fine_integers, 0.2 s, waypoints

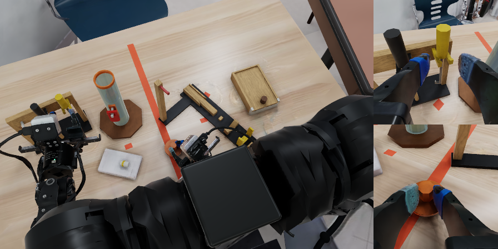R 240 -11 26, 84 43 -34, 46 -89 0, 16. L 358 206 161, 96 -21 -18, -21 -98 0, 32. Camera -46 67 798, 39 -16 -91, -37 -93 0
24021,-1140,2630,-23015,-5535,-16160,1568,35796,20562,16126,23043,-2482,19151,3223

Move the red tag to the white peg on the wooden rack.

24022,-1120,2633,-23031,-5510,-16150,0,32873,20241,15019,23493,-2844,18486,3608
